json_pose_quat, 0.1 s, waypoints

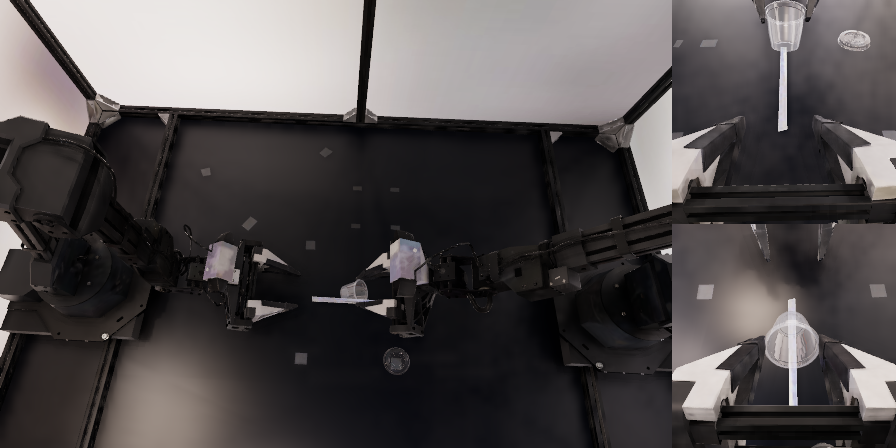R 2 -17 82, 1 80 -59, 100 0 1, 39. L 7 106 50, 2 -94 -35, -100 -2 -1, 53. Camera -202 17 782, 42 2 -91, 6 -100 0
{"right": {"position": [0.002, -0.017, 0.082], "rotation": [0.316, -0.631, -0.631, -0.322], "gripper": 0.039}, "left": {"position": [0.007, 0.106, 0.050], "rotation": [0.399, 0.584, -0.577, 0.409], "gripper": 0.053}}

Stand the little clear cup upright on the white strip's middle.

{"right": {"position": [0.003, -0.010, 0.075], "rotation": [0.243, -0.667, -0.663, -0.237], "gripper": 0.032}, "left": {"position": [0.009, 0.123, 0.037], "rotation": [0.374, 0.601, -0.590, 0.388], "gripper": 0.054}}
